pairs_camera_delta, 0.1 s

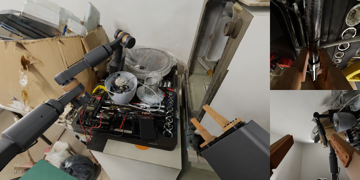R 165 66 317, -48 -69 55, -19 69 70, 49. L -116 -63 798, -16 69 70, -25 66 -71, 14. Base. Head 24 44. Camera 506, -7 -74 -67

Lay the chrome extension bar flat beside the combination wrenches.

R: rotation rx=+0.1 ry=+0.1 rz=-0.1 grip=+1 | L: position x=+1 y=+0 z=+2 rotation rx=+0.3 ry=+0.1 rz=+0.0 grip=+15 | base forward=+0 left=+0 turn_left=+0.0 | head pan=-0.1 tilt=-0.1
